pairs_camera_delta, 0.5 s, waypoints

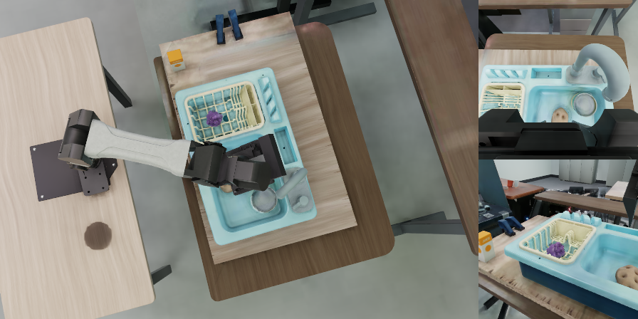R 13 29 1069, 48 -5 88, 30 95 -11, 51. Camera 1224, 1 -15 -99

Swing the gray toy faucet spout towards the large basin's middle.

position x=+36 y=+50 z=-40 rotation rx=+4.3 ry=+16.0 rz=-4.6 grip=-1
